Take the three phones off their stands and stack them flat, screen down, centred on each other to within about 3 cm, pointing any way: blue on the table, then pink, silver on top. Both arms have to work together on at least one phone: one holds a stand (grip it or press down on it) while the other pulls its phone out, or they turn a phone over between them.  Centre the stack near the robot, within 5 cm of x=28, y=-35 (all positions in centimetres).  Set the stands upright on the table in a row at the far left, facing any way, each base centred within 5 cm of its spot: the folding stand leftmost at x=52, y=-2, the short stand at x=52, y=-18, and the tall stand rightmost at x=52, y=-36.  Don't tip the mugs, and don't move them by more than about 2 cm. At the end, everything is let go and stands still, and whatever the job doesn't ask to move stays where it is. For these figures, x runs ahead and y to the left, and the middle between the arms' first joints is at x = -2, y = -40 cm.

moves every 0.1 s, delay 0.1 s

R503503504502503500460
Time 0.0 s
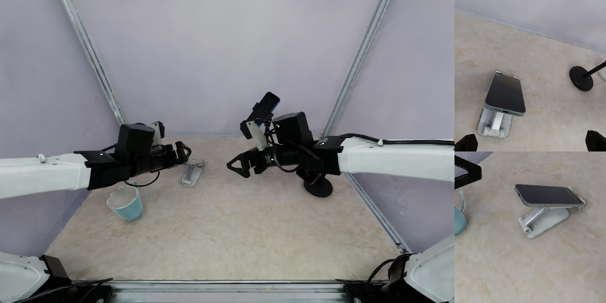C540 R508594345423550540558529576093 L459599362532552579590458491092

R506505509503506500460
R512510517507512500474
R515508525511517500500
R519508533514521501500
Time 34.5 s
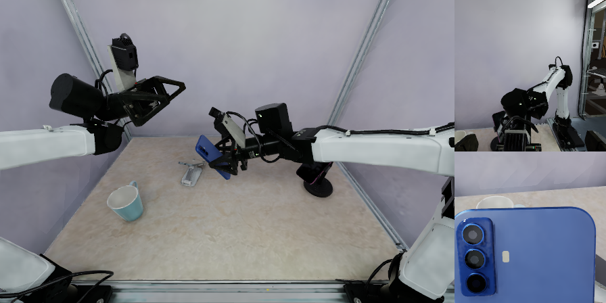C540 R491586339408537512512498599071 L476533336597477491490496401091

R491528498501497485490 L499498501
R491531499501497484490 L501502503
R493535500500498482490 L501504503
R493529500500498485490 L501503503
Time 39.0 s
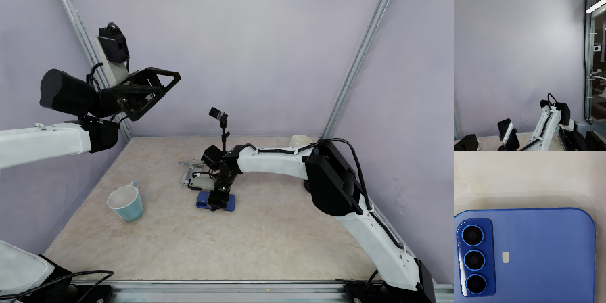C540 R487646342467594505509498600071 L475529335596473493493500400091

R501503497499500500521
R504503497
R506503498499501497500
R506503499499501497500
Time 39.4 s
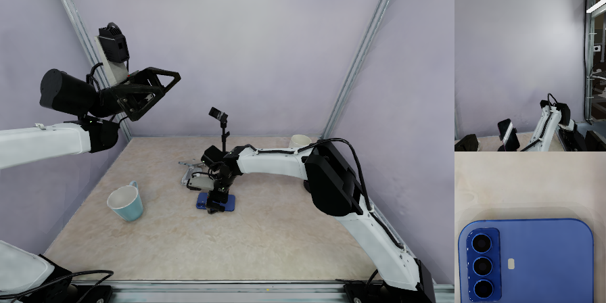C540 R486646341464593504508499600091 L475529335596473493493500400091

R506503499499501497500
R506503499499501497500
R506503499499501497500
R506494499499501497500
R506485499500501497500
R513473501500503498500
R518461504500505500500
R530457507500509503461
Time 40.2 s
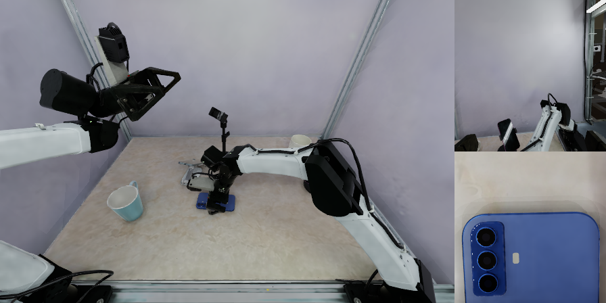C540 R487646340467594503508500600091 L475529335596473493493500400091

R539453511501513506461
R534452515502514509475
R531449524506516514481
R526448527508517518481
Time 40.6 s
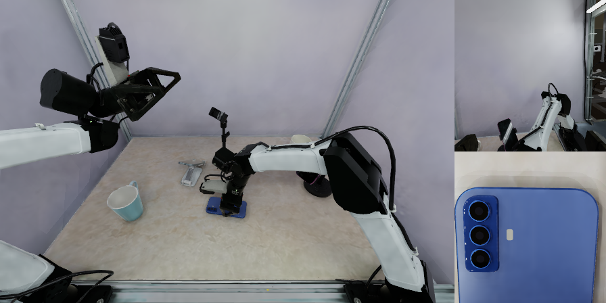C540 R503644336474597498517506598072 L475529335596473493493500400091

R522448523510515519481
R520446520511515521490
R517446520513514523490
R517450518512513523490
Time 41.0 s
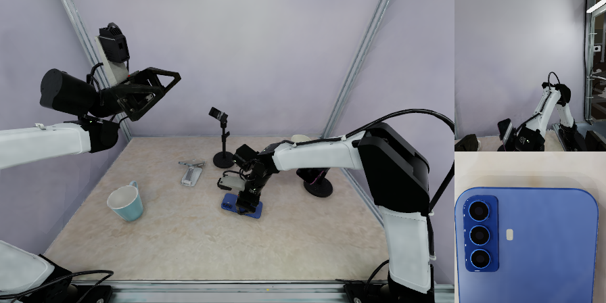C540 R517640334470595503530506595072 L475529335596473493493500400091

R518452516513513523490
R518453516514513524490
R518456513515512524490
R519456512515512524490
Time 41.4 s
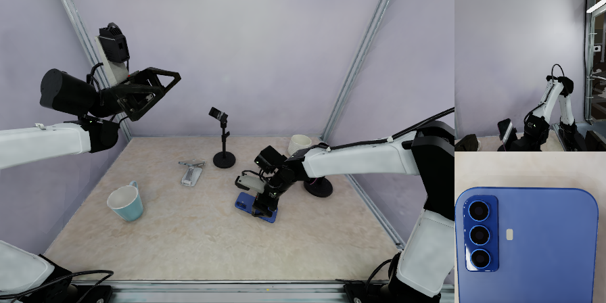C540 R529638331465593509539506592072 L475529335596473493493500400091

R518457514517512525490
R519459513517511525490
R521460514518511525490
R522461515519510525490
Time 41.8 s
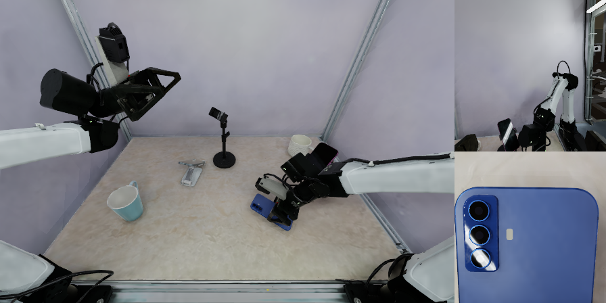C540 R543637325456588519549506587072 L475529335596473493493500400091

R523461516520510524490
R511461519518507521490
R512462521519506521490
R515463522521506521490
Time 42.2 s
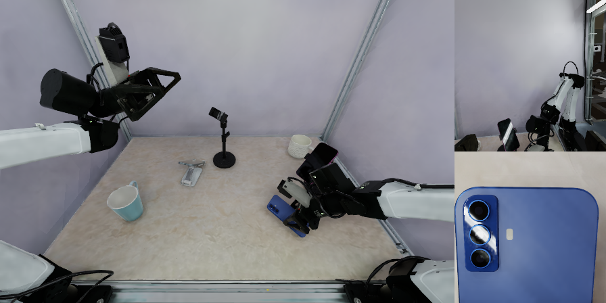C540 R553636323450582528557506582072 L475529335596473493493500400091

R526466519522506521490
R519465520521504517490
R517462524523502517490
R519463526524502516490
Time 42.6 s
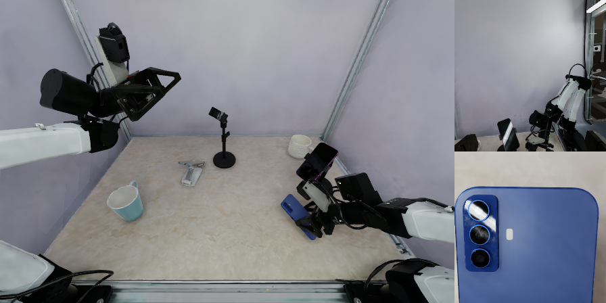C540 R564636323445574539565508575072 L475529335596473493493500400091

R526466524524502516490
R533466528526504514490
R533467529526502513490
R532469528526501511490
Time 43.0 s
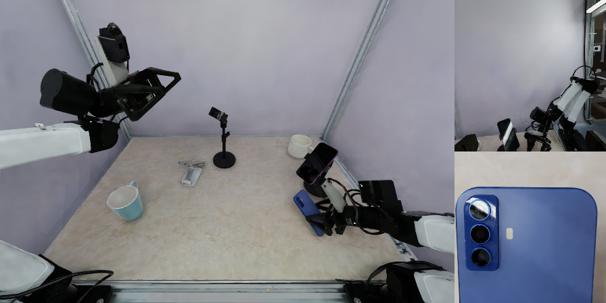C540 R574635326442563551572510569072 L475529335596473493493500400091

R533470530525501509490
R534471531525501507490
R537472533525501506490
R528473528523500503490
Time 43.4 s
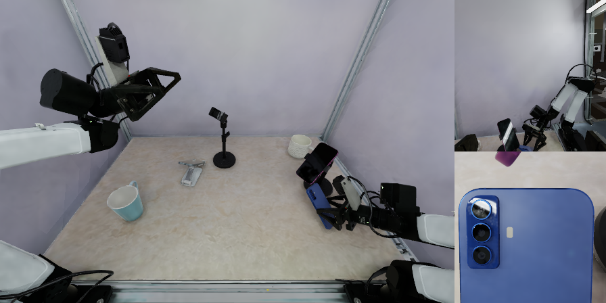C540 R585634331440551562576512563072 L475529335596473493493500400091

R530473531523501501490
R534473534523503499490
R538472537523504500490
R537472535521504498490
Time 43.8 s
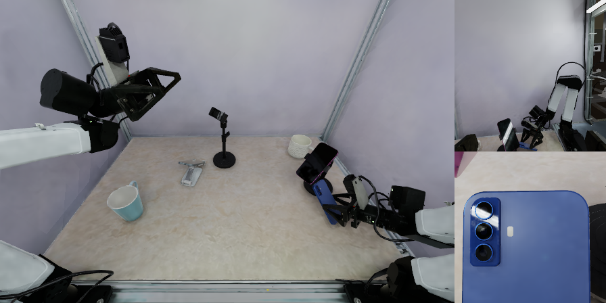C540 R592633335439541568578513561072 L475529335596473493493500400091

R531472535520504497490
R526472533518503497490
R524472533518502497490
R524472531517503497490
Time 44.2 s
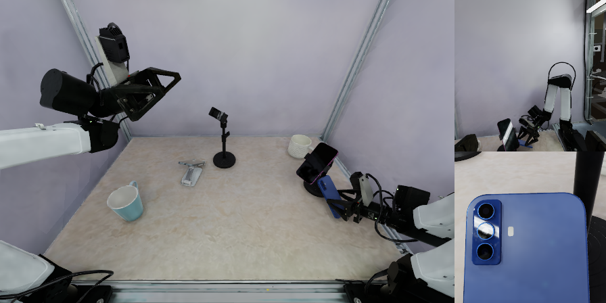C540 R598634341442536573580511559072 L475529335596473493493500400091

R523472528516503497490
R518473526515502497490
R515474526514501496490
R513475527514501496490
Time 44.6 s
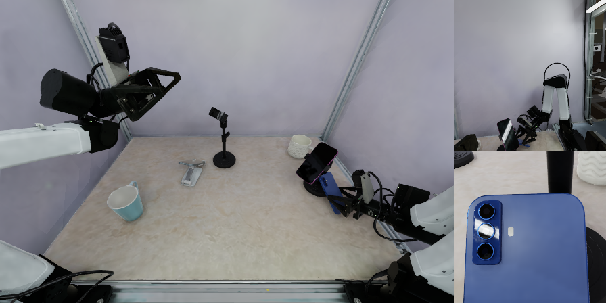C540 R600633344443532576582510557072 L475529335596473493493500400091

R512476527513501495490
R511476526513501495490
R511477523512501495490
R511476521512501495490
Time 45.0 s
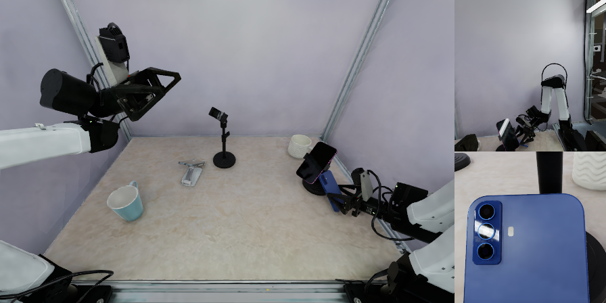C540 R601633347443531576582510557072 L475529335596473493493500400091

R511476519512501495490
R511477519512501495490
R511477519512501495490
R510478517512500495490
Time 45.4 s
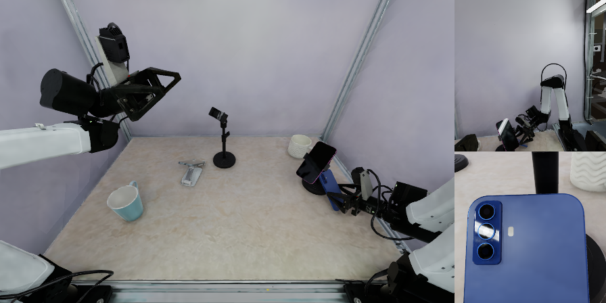C540 R601632348444530578583509556072 L475529335596473493493500400091

R508481513510500495490
R504487506507500497490
R501493502504500498490
R500495500
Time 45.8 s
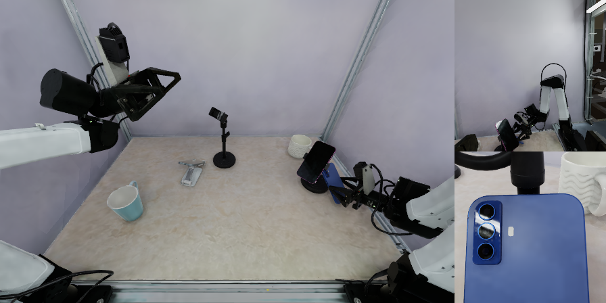C540 R603629352446526580583502556072 L475529335596473493493500400091

R500498499
R500499498
R499499498
hold
R499500498
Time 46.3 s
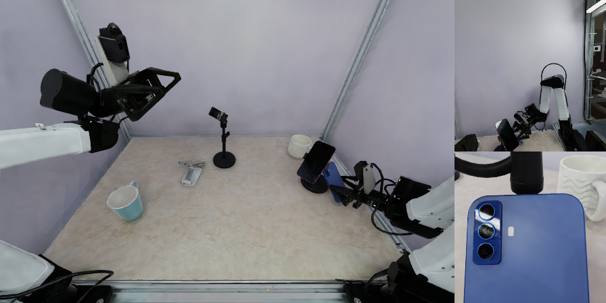C540 R603628352446525580583500556072 L475529335596473493493500400091

R499502498
R499503498
R499503498
R499503498
R499503498
R499503498
R499503498
R499503498
R499503498
R499502498
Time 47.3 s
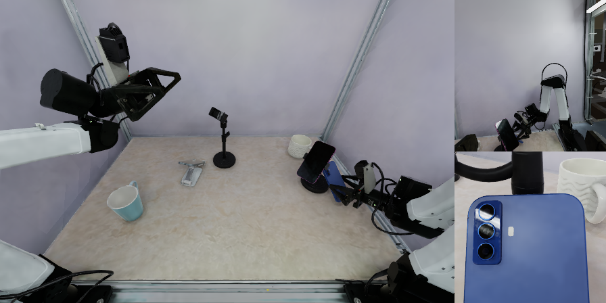C540 R603627352446525580583499556072 L475529335596473493493500400091

hold
hold
hold
hold
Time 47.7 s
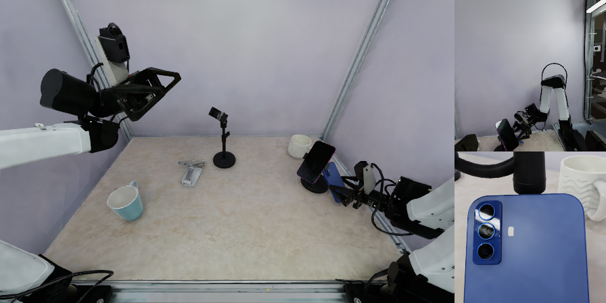C540 R603628352446525580583500556072 L475529335596473493493500400091

hold
R504496495
R507491489
R507481481500499501490
R506473476501499502490
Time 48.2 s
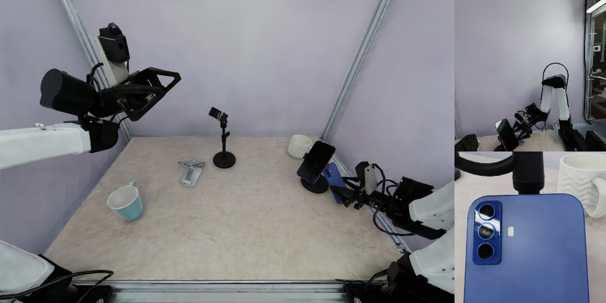C540 R605626350447526581584501554072 L475529335596473493493500400091

R497466470500499504490
R489465466499498507490
R483465464496498509490
R481465464495498511490
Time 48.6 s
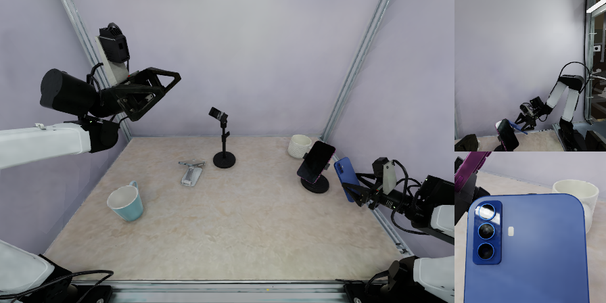C540 R606613343449522583585496553072 L475529335596473493493500400091

R477466466492499513490
R474465468490499514490
R468462472488499514490
R464457477487499513490
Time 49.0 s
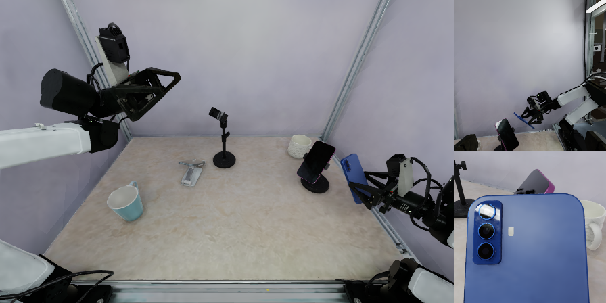C540 R600601333448519584585499553072 L475529335596473493493500400091

R458461485486498510490
R456469492484500508490
R460483502482502506490
R467491511482506503490
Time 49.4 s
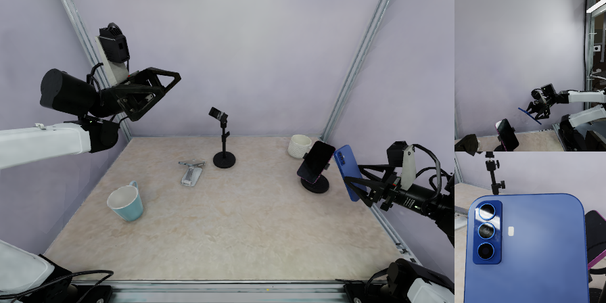C540 R584588326439520577579506561072 L475529335596473493493500400091

R472496519485509499490
R474496526488511497490
R485493526493512496490
R485491530496512495490
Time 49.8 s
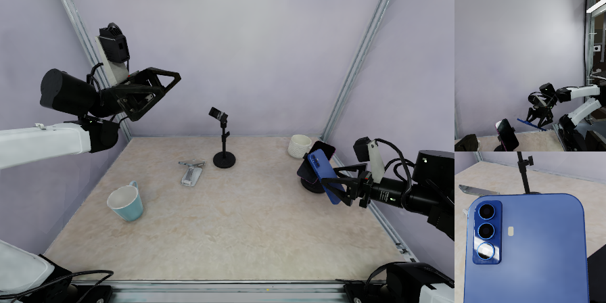C540 R569591326435536567575517564072 L475529335596473493493500400091

R482487532500511495490
R474484534501509495490
R467485534502506496490
R468486536503507497490
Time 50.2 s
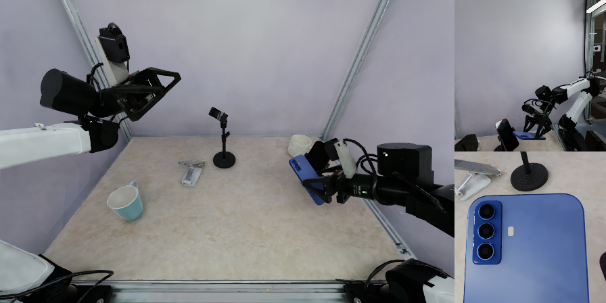C540 R559598331440552561577518561072 L475529335596473493493500400091

R467486537504506497490
R475481532506506499490
R472482531506505500490
R469483531506505500490
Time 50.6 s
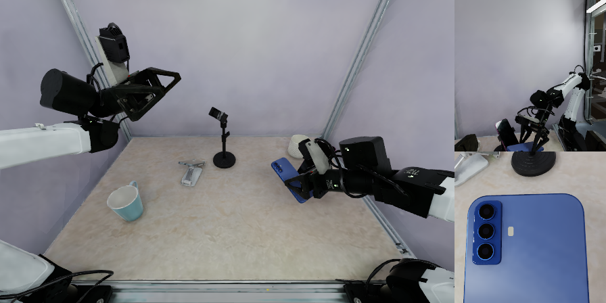C540 R550603335444560557578516560072 L475529335596473493493500400091

R461488533504504499490
R467487529505504500490
R468489528505504500490
R467490528505504500490
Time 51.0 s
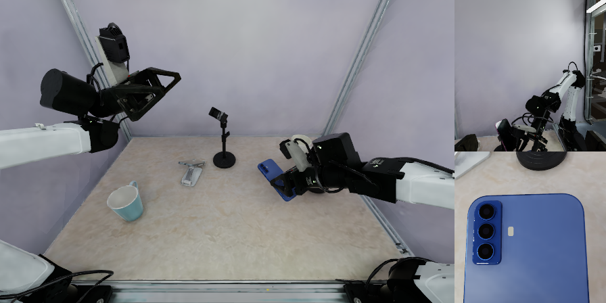C540 R541608339447566553578514561072 L475529335596473493493500400091

R459494529504503499490
R464491526504503500490
R465494524504504500490
R464495523504504500490
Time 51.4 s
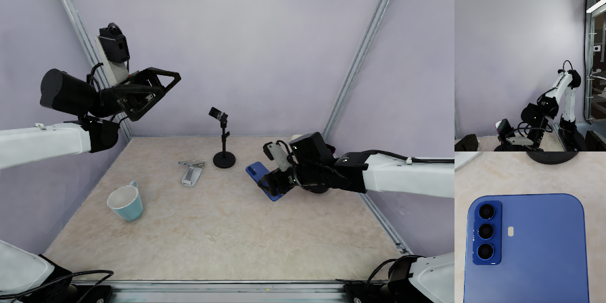C540 R532613342449571549577513562072 L475529335596473493493500400091

R458500524503504498490
R464499521503504499490
R465501518502504499490
R465503516502504498490
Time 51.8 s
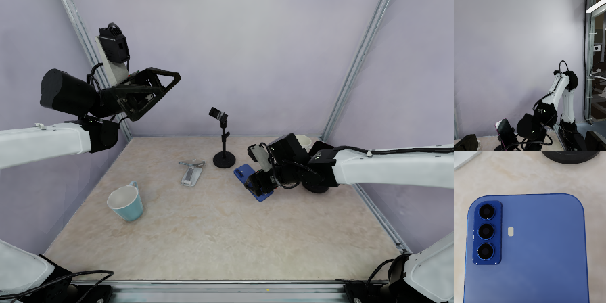C540 R522618344452575546577511563072 L475529335596473493493500400091

R459506516501504497490
R466505513502504498490
R468508509501504497490
R468509507501505496490
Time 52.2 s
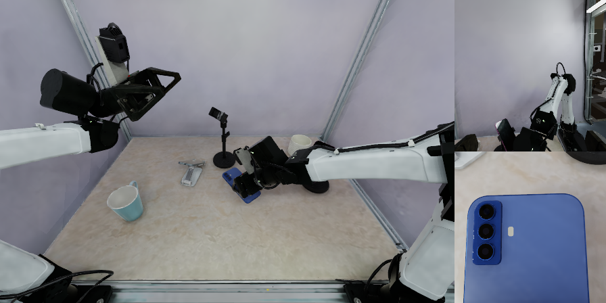C540 R512624344454578542576510564072 L475529335596473493493500400091

R460511508501505496490
R466507507502505497490
R469510503501505497490
R470511501501506496490
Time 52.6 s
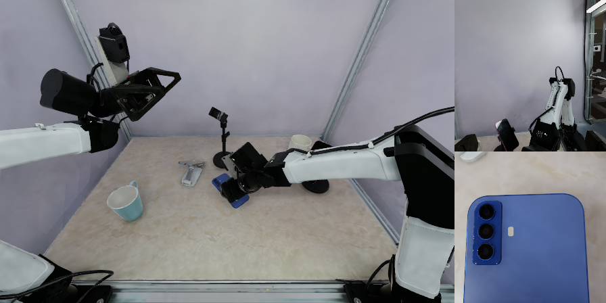C540 R502629343457581539576509564072 L475529335596473493493500400091

R465511502501506496490
R465515499502506497490
R472517498502506497490
R481513501503506497490
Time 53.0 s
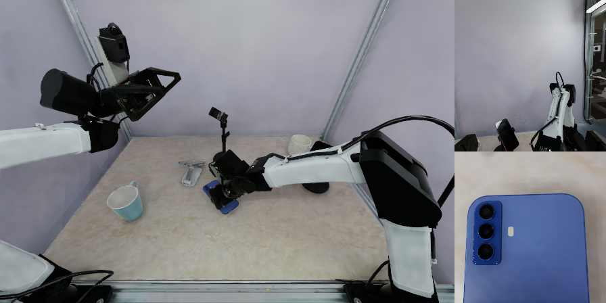C540 R492636340461584537577508564072 L475529335596473493493500400091

R488511507504506498490
R491507510505506500490
R493505511505505501490
R492504511506505501490
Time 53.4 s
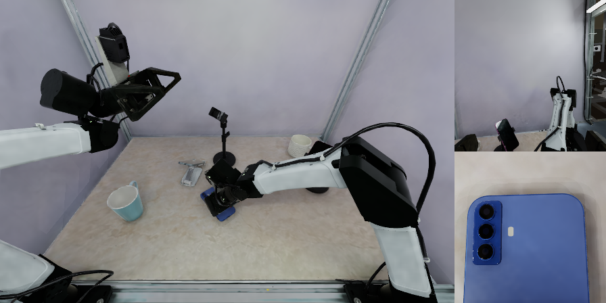C540 R491642338464586535578507562072 L475529335596473493493500400091

R491504511506504502490
R492505511506504502490
R492506510506504502490
R494507510506504501490
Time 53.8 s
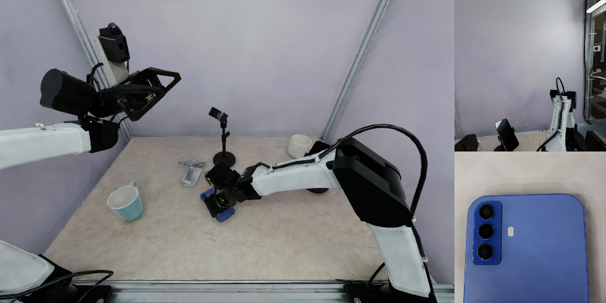C540 R490643339464586536578507562072 L475529335596473493493500400091

R495508509505504501490
R497507508505504500490
R497505507505504500490
R498504507505504500490
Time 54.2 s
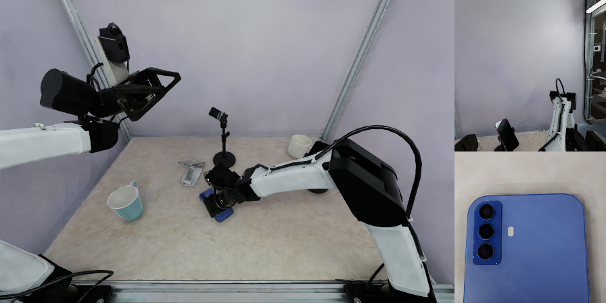C540 R489644340463585537578508562072 L475529335596473493493500400091

R499505507504504499490
R499505506504504499490
R499504506504504499490
R499504506504503499490
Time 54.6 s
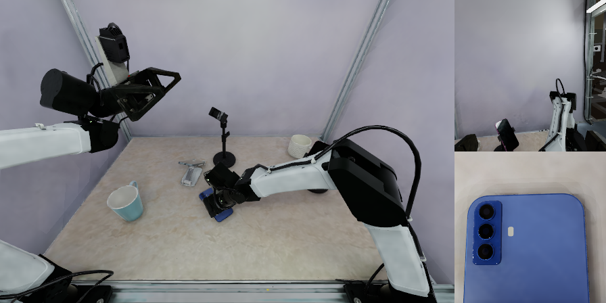C540 R489644340463585538579507561072 L475529335596473493493500400091

R500504505503503499490
R501504503
R502504502
R502504501
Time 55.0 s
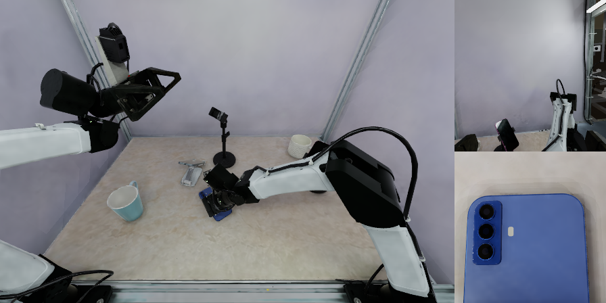C540 R488645341463583541580506560072 L475529335596473493493500400091

R502503500
R502503500
R502503500
R502503500500499498521
R503503499499499498521
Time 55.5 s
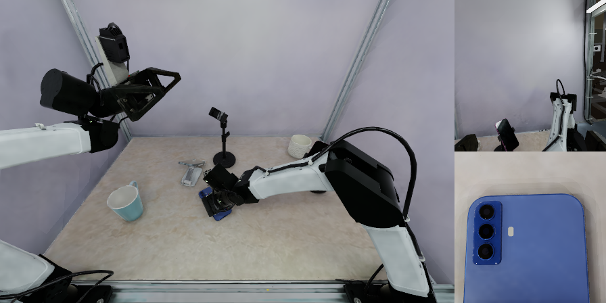C540 R488645342463583542580506559072 L475529335596473493493500400091

R503503499499499498519
R504503498
R504503497
R503503497
R503503497
R503503496
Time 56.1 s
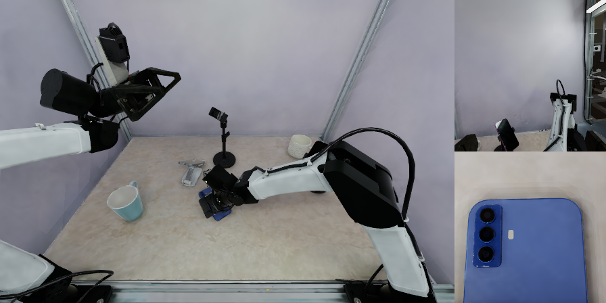C540 R488645342464583543580504559091 L475529335596473493493500400091

R502503496
R502503496
R502494496
R502485497
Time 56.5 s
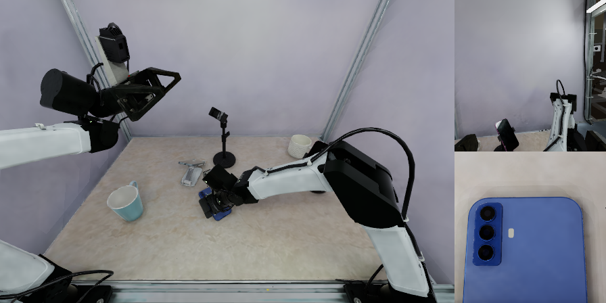C540 R488645342464583543580504560091 L475529335596473493493500400091

R505472498
R508460499
R520457502501501504500
R530454506504501507500
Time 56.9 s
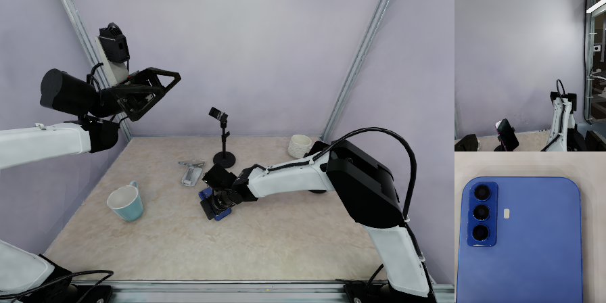C540 R491645339469587538579502561091 L475529335596473493493500400091

R529454510506502510500
R530458511508501511500
R526462511510500513500
R529466508510499513500
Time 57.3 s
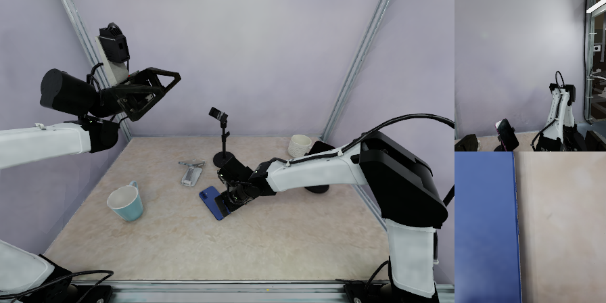C540 R504641339471588537581502558091 L475529335596473493493500400091

R516466510510499513500
R513463511512499514500
R515463509513499515500
R526467504513499514500
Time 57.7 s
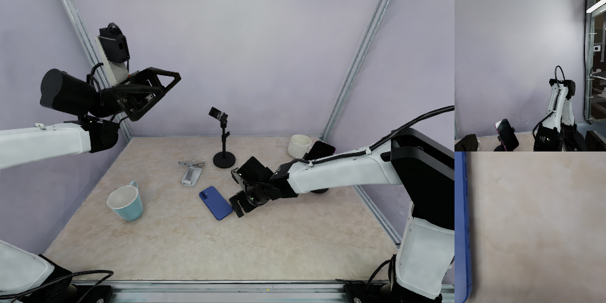C540 R516640338470588537581503558091 L475529335596473493493500400091

R517466507512499514500
R515464510514499515500
R516465508515498515500
R526469502515498515500
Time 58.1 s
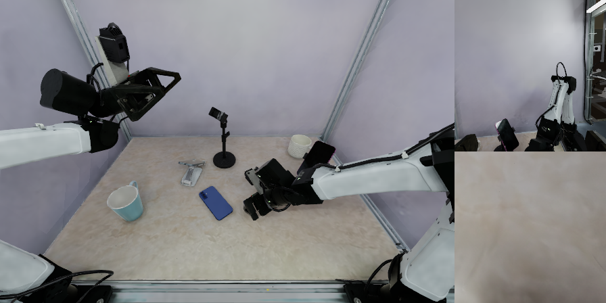C540 R527638335466585540581505558091 L475529335596473493493500400091

R518469505514499513500
R516467507515498514500
R516468506516498515500
R527472501516498514500
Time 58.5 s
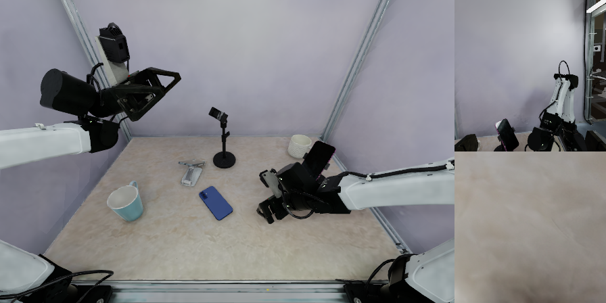C540 R539637332461582543581507559091 L475529335596473493493500400091

R520472504515499513500
R518470507517498513461
R519471507518497514461
R529474503518497514474
